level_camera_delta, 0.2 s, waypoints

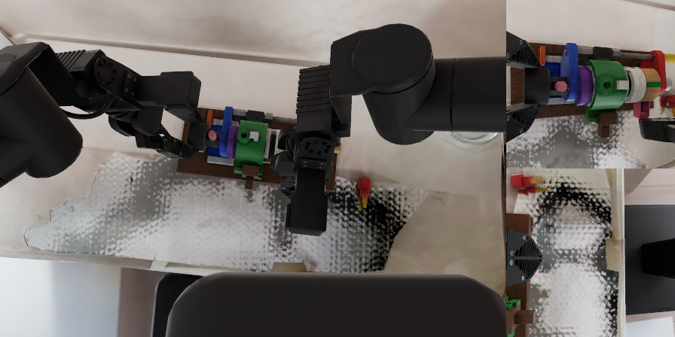R 60 786 132, -3 98 -21, -99 0 12, 0. L -99 787 221, 46 88 -6, -13 0 -99, 44. Camera 855, 0 98 21, 100 0 0

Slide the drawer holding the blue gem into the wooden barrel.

R501500505500500500500 L500500500500500500456
